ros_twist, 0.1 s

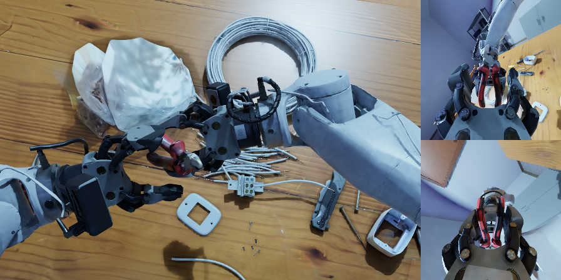R 417 129 318, -31 93 -20, -68 -36 -64, 59. L 381 108 368, 38 -92 12, -68 -36 -63, 76. Camera 188 19 1029, 33 6 -94, 16 -99 0

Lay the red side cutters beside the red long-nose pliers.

right_twist: {linear: {x: 0.000, y: 0.000, z: 0.000}, angular: {x: 0.00, y: 0.00, z: 0.00}}
right_gripper: {position: 0.019}
left_twist: {linear: {x: 0.014, y: -0.031, z: 0.003}, angular: {x: 0.00, y: 0.00, z: 0.00}}
left_gripper: {position: 0.076}
